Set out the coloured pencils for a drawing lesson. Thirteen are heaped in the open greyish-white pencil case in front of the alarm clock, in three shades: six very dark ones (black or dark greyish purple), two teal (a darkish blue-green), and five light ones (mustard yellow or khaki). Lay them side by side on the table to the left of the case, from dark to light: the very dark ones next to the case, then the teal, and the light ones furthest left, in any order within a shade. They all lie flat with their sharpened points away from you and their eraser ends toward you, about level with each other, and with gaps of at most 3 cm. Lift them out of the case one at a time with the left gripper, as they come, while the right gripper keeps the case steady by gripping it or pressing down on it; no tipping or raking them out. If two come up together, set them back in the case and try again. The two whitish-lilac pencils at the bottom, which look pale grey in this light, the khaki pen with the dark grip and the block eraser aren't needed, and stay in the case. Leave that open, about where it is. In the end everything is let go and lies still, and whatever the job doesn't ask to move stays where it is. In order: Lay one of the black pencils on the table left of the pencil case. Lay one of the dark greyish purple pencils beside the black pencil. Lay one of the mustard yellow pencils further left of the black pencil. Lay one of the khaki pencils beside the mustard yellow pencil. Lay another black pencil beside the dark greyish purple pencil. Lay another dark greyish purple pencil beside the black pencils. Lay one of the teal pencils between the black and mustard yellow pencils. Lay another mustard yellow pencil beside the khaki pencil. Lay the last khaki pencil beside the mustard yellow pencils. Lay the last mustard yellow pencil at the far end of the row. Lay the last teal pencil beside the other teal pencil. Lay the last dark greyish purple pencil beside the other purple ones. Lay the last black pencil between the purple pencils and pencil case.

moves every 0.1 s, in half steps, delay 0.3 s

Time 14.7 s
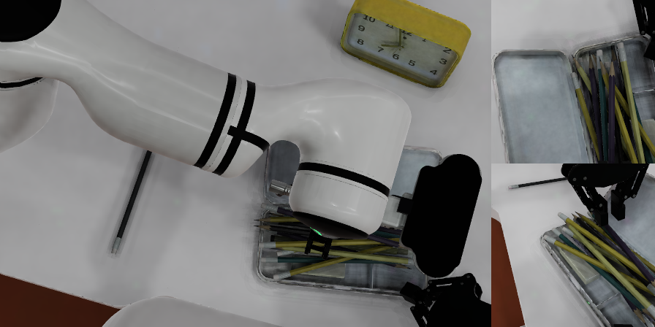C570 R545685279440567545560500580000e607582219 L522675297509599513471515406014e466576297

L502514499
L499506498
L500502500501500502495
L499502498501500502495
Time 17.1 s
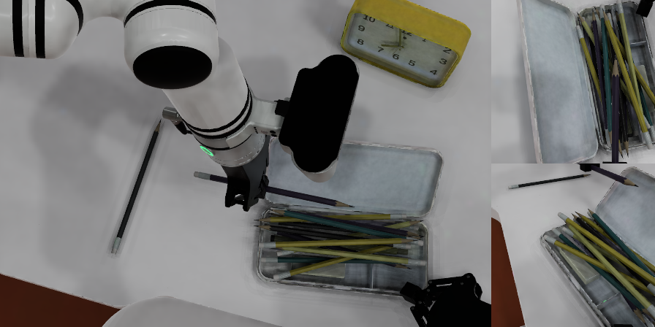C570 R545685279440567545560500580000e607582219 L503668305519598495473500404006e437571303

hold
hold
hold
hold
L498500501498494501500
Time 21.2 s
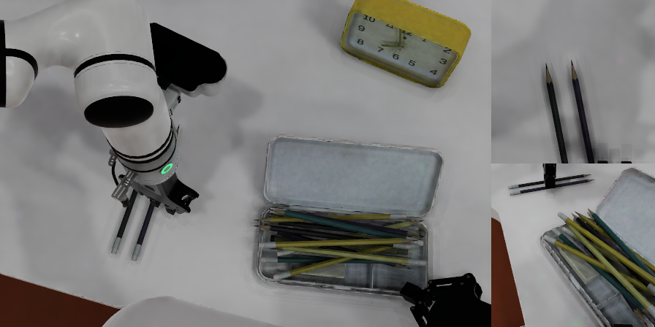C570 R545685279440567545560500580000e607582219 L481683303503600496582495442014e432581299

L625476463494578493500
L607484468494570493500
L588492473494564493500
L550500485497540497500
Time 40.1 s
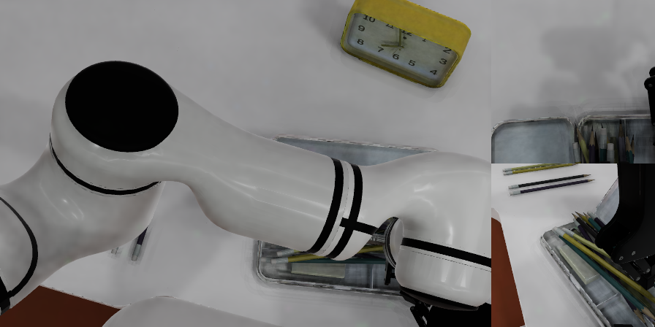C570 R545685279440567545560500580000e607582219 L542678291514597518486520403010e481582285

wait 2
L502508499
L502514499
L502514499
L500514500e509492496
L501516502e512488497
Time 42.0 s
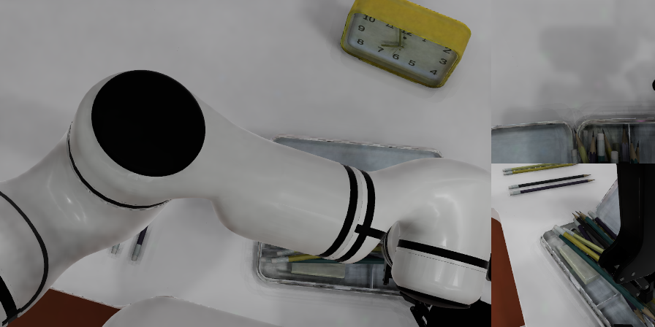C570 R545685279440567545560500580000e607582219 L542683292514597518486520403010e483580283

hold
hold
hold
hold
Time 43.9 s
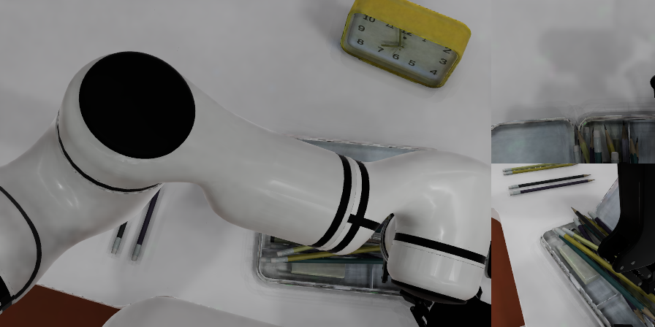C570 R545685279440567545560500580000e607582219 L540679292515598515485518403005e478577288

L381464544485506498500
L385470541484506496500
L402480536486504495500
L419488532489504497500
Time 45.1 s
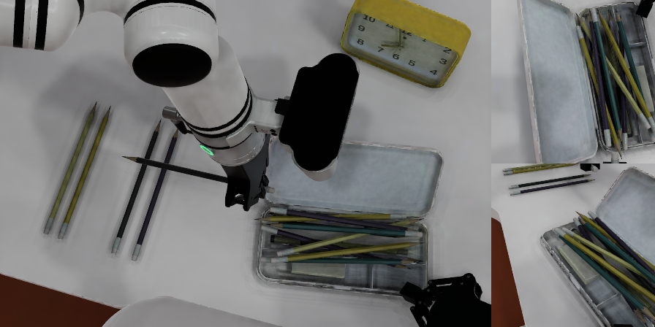C570 R545685279440567545560500580000e607582219 L503668304519598495473500404005e438567304

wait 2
L496500499500506500500
L493500496500514500500
L477502490502540501500
L462504483505562505500
L443516473508576506500
L434526468507584504500
L425536466508584506500
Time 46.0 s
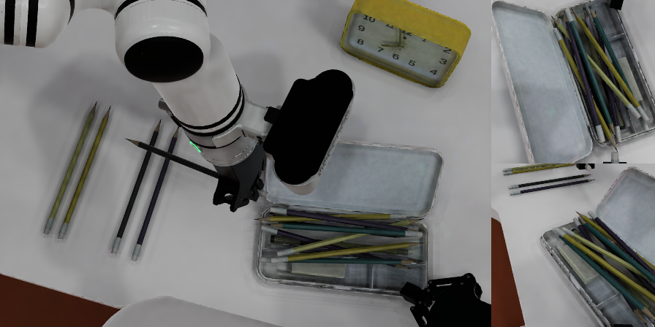C570 R545685279440567545560500580000e607582219 L499668303516598492447502415005e435567304

L427542467508584506500
L429546465508586506500
L432546468508584506500
L445546473505574505500
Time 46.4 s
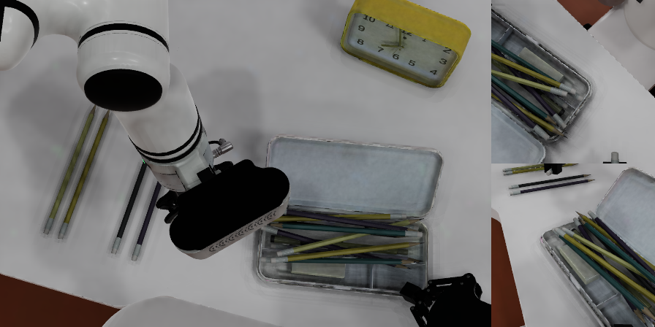C570 R545685279440567545560500580000e607582219 L485675297507599491407503465005e431568303

L459546478505564503500
L479538483502540501500
L490532486501518502500
L499520496
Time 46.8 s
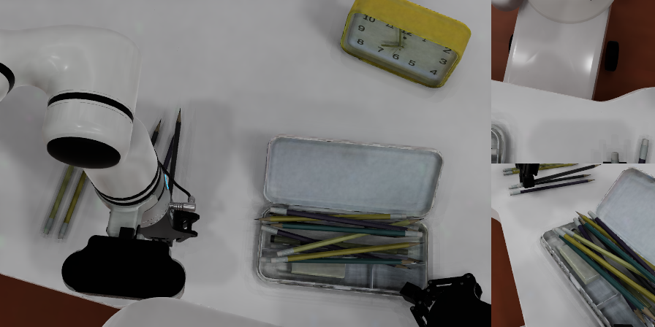C570 R545685279440567545560500580000e607582219 L474685293500600496402501519005e429570302

L499512496
L501506498
L499506498
L499502498498500501514
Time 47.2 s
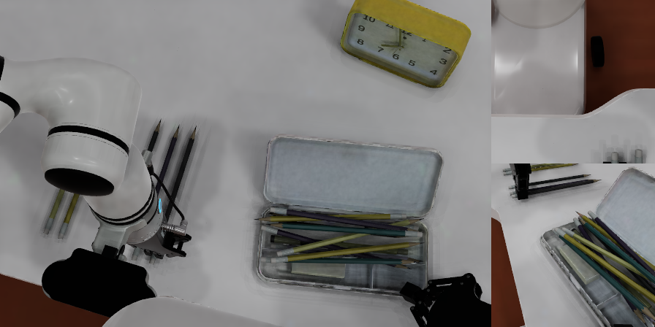C570 R545685279440567545560500580000e607582219 L472689291499600496404500527005e430573302

L499500498500500500508
hold
hold
hold
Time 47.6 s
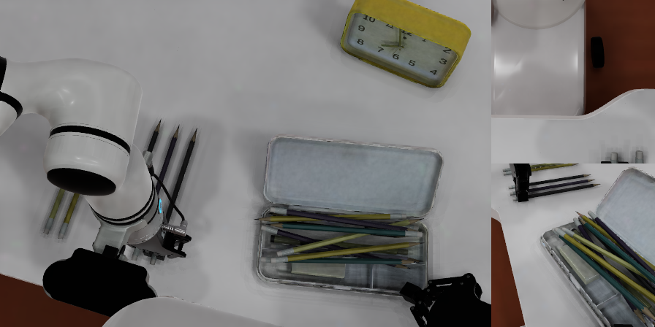C570 R545685279440567545560500580000e607582219 L472689291499600496404500526014e430574302

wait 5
L500498500
L500496500
L509490504497482503500
L519484508495466503500
L548476518493438506495
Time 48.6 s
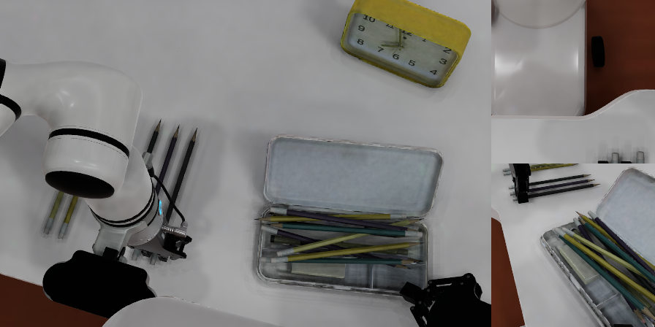C570 R545685279440567545560500580000e607582219 L472689291499600496404500527014e431573302

L564472523490412509495
L589468530490400509495
L591470532488396511495
L597474532488396509504
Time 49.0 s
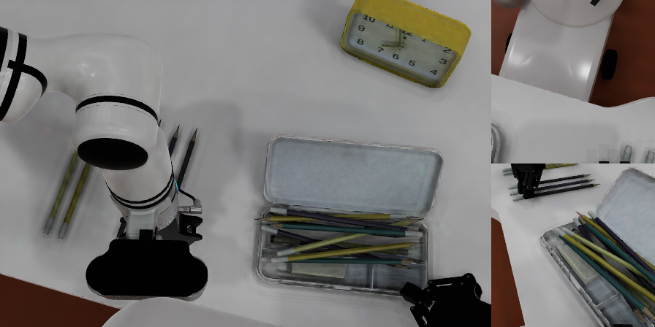C570 R545685279440567545560500580000e607582219 L480684293498599489402496482009e436573302

L595480533488396509507
L579488527490404509507
L567494520490412509500
L538498511491446506500
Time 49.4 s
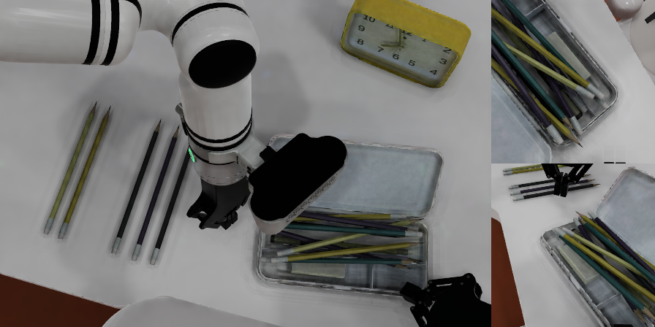C570 R545685279440567545560500580000e607582219 L498679300502598480444484419009e449575302

L522500505497472503500
L508500500498488501500
L506500498
hold
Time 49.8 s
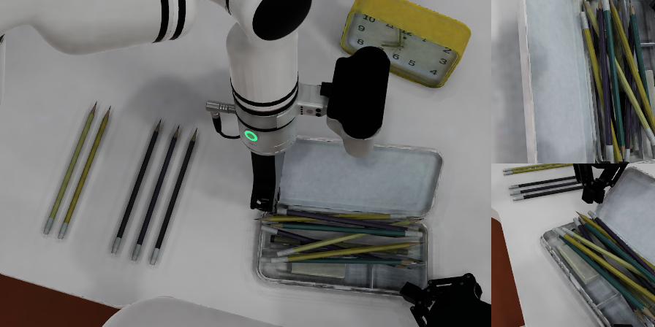C570 R545685279440567545560500580000e607582219 L507678303507597477483478404009e457576300

hold
hold
hold
hold
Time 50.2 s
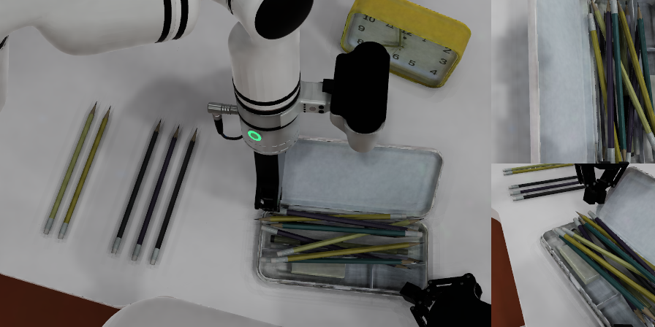C570 R545685279440567545560500580000e607582219 L508678303508597477485478404009e458576300

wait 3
L499506498
L501512498
L499512498501500502500
L499512498
L499514498
L500510500
L498508501
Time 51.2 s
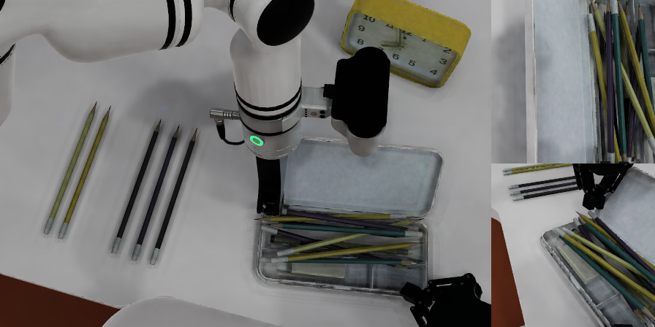C570 R545685279440567545560500580000e607582219 L508681302507597476486478404009e458578299

L498508499
L498508499
L498508499
L498506501
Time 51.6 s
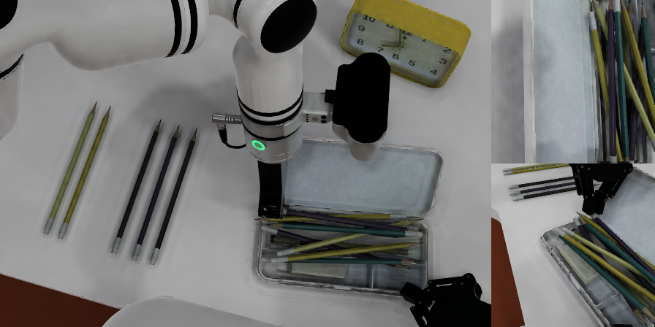C570 R545685279440567545560500580000e607582219 L508682302508597477486478404009e459579298

L498506501
hold
hold
hold
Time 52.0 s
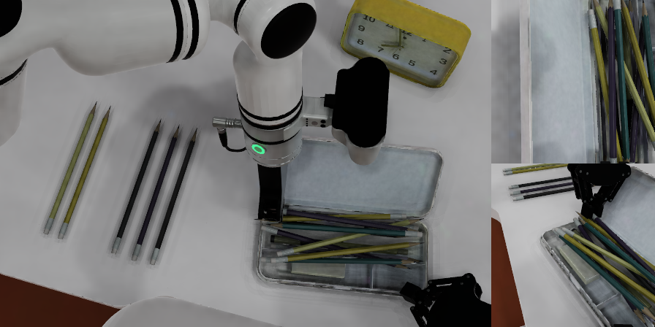C570 R545685279440567545560500580000e607582219 L508683302507597477486478404009e459579298

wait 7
L500500500500500500495
L500500500500500500495
L500500500500500500495
L500500500500500500495
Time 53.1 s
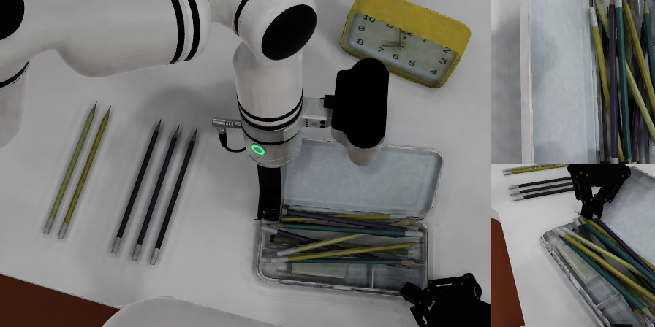C570 R545685279440567545560500580000e607582219 L508684302507597477486478404007e460580298

L500500500500500500495
L500500500500500500495
L492492502500500500507
L485486506
L487480507
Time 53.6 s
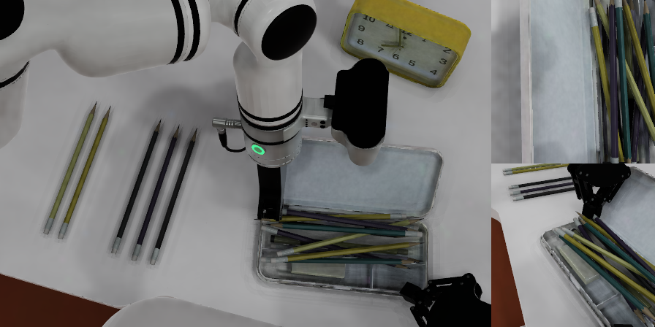C570 R545685279440567545560500580000e607582219 L508684302507597477486478404005e459579298

L493476504502500499500
L491450506518510489500
L485426512529518478500
L479436508525520479500
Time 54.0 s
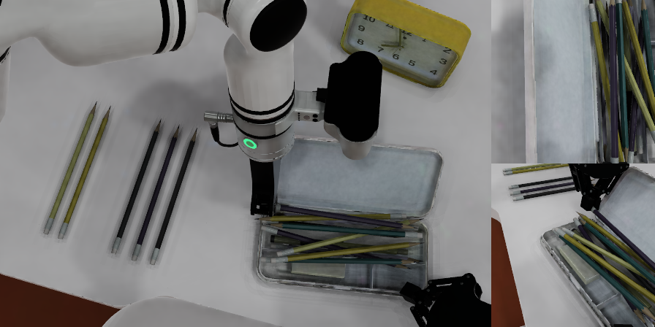C570 R545685279440567545560500580000e607582219 L506680302507597477486478403006e453576300

L481458505521514486500
L490482503511506493500
L498494499
hold
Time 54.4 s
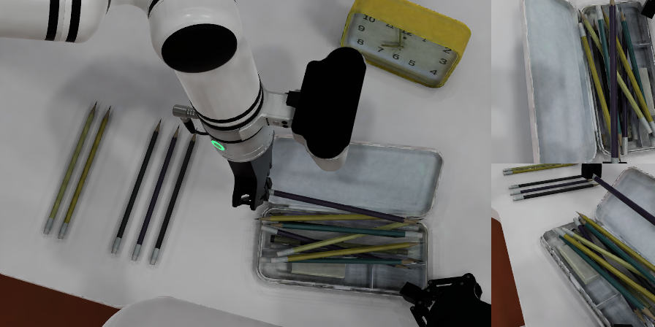C570 R545685279440567545560500580000e607582219 L503669305518598494475498403006e441567304

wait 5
L498496499500494500500
L495492497500488500500
L480488489501462502500
L468486480499438504500
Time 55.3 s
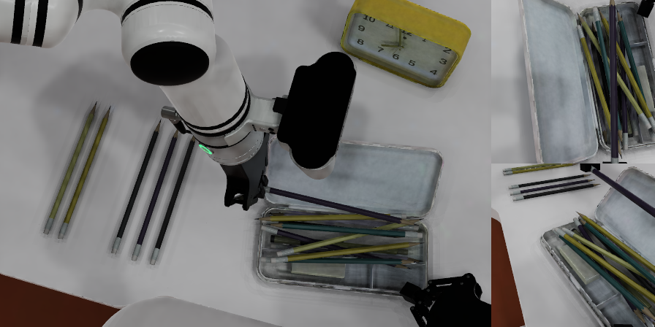C570 R545685279440567545560500580000e607582219 L503668304519598495476499403006e438565304

L453490465499428504500
L446496460499422504500
L438506454497420505500
L439512456497418505500
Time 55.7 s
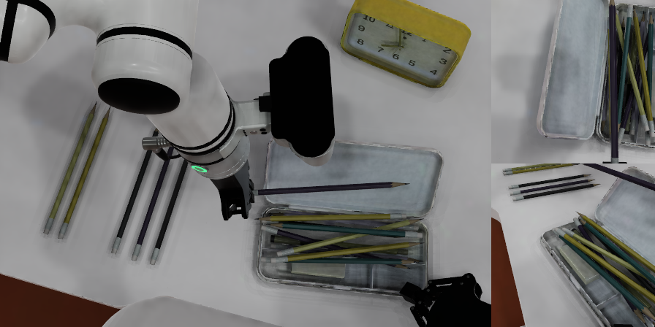C570 R545685279440567545560500580000e607582219 L497666301518598502520498402006e435563304

L441536456497420505500
L444554453497420505500
L451572457497430505500
L466580465497440505500
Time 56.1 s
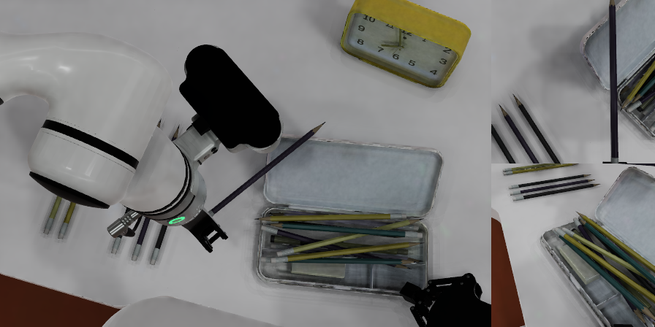C570 R545685279440567545560500580000e607582219 L485669293512599510575498434006e432569303

L480572480497462503500
L491560490499484502500
L499536498
L501520496
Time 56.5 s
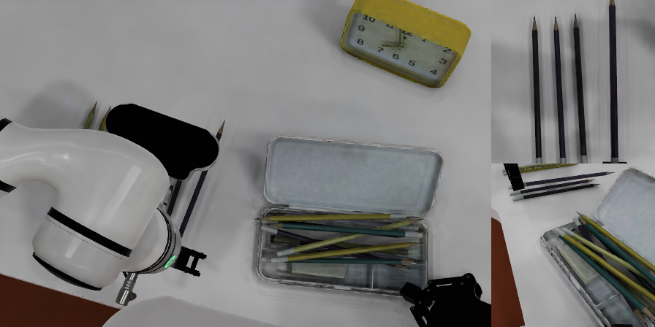C570 R545685279440567545560500580000e607582219 L477684287504599512596500471006e431582299

L502508499
L500506500
L500502500500502500514
L500500500500502500508
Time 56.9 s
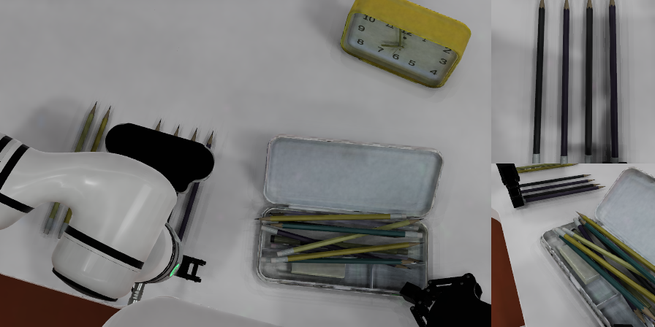C570 R545685279440567545560500580000e607582219 L477689287503599512597500474006e431587297

hold
hold
hold
hold
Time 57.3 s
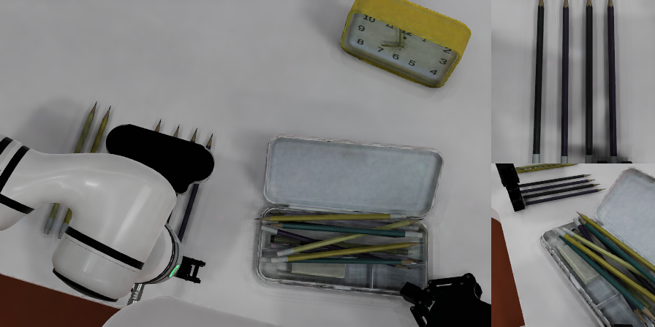C570 R545685279440567545560500580000e607582219 L477689287503599512596500473014e431587297

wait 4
L500498500
L500496500
L502490501
L505484503500502500500
L528476505502522501495
L548470508505540505495
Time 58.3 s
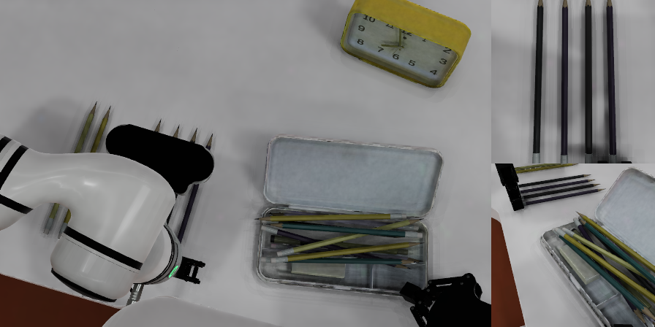C570 R545685279440567545560500580000e607582219 L477688287503599512596500473014e432587297

L594468512506560507495
L624470517509572510495
L652474520510576508504
L653480518508578508506
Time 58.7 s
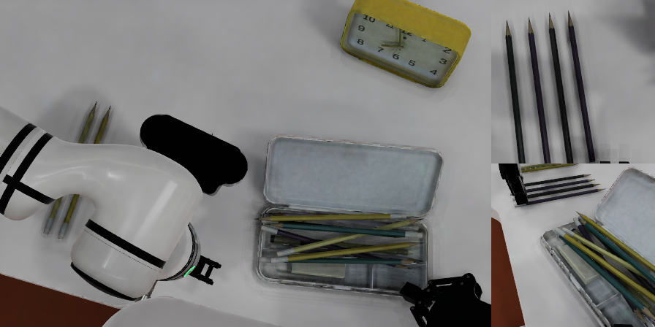C570 R545685279440567545560500580000e607582219 L484684288503599513588504453009e440583299

L654488520508576508505
L652494518509576510500
L628498514508570508500
L604500510508562506500
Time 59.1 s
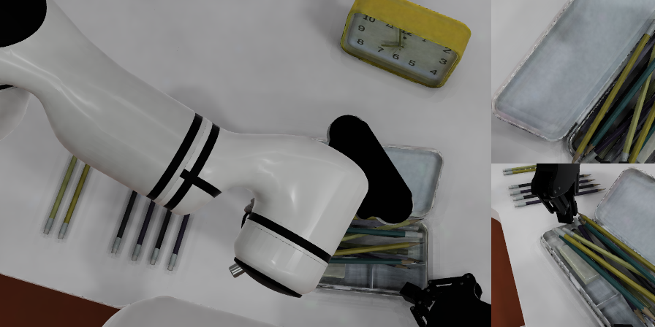C570 R545685279440567545560500580000e607582219 L516679292505598517540514409010e467577295

L562500507505538505500
L533500502503516503500
L509502502501506502500
hold
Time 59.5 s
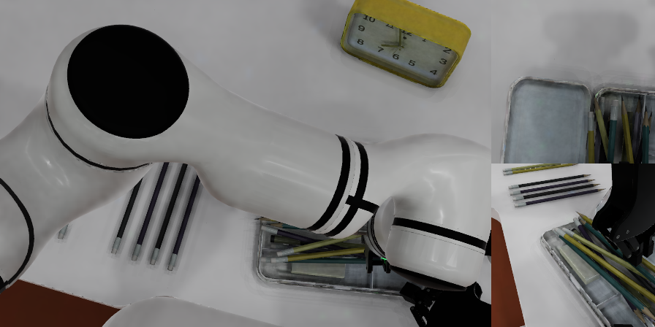C570 R545685279440566545560500580000e607582219 L538678295508598519496520402010e483575286

hold
hold
hold
hold
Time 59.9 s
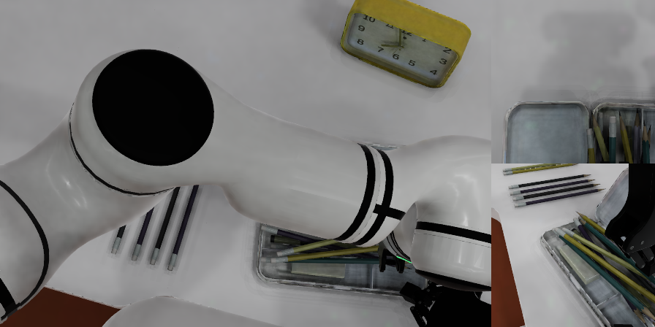C570 R545685279440566545560500580000e607582219 L539678295508598519493520402010e485576284

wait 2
L502514501
L503526503
L501528502
L501524504
L501514502
L498506501
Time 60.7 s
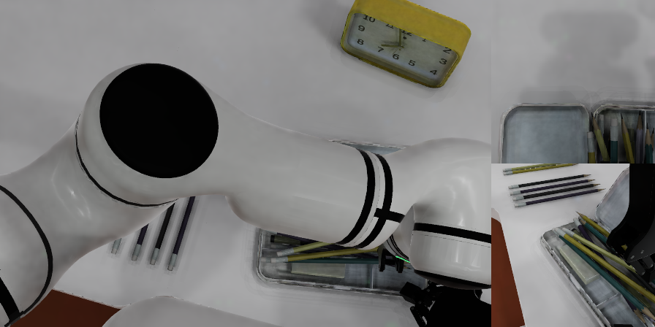C570 R545685279440566545560500580000e607582219 L539682295508598519493520402010e485578282

L500502500500500500495
L500502500500500500495
L500500500500500500495
L499500498500500500495
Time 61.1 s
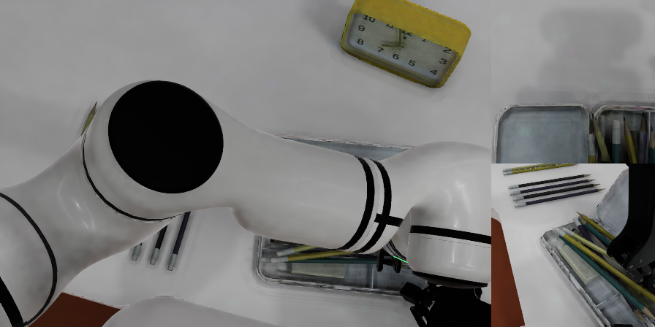C570 R545685279440566545560500580000e607582219 L539683296508598519493520402007e486579281

L499500498500500500495
hold
L498498501501500502507
L499496502
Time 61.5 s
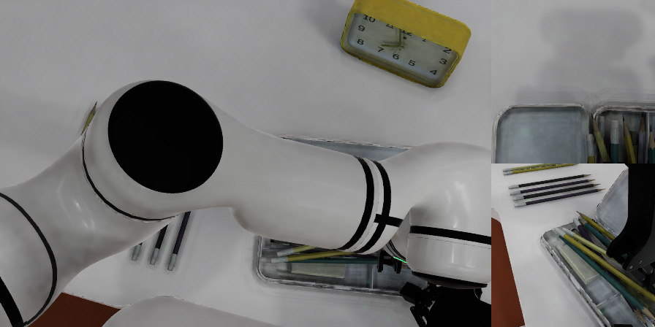C570 R545685279440566545560500580000e607582219 L540683296508598519493520402005e486579281

L494486502498502501500
L488478501498504499500e485468531
L452466513490508494500e440452572
L422458525486514493500
